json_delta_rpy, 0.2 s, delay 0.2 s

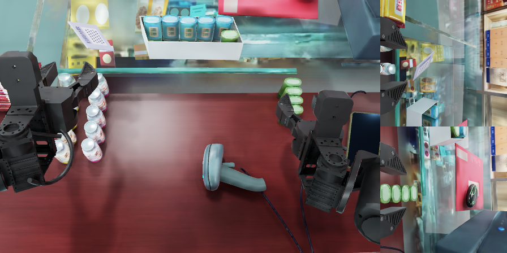R 496 -257 136, 82 -5 -57, -7 -100 0, 55. L 518 209 230, 82 0 -57, 0 -100 0, 56. Camera 149 2 868, 37 -3 -93, -1 -100 2

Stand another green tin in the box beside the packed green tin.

{"right": {"position": {"x": 0.1, "y": -1.0, "z": -5.5}, "grip": 0.52}}
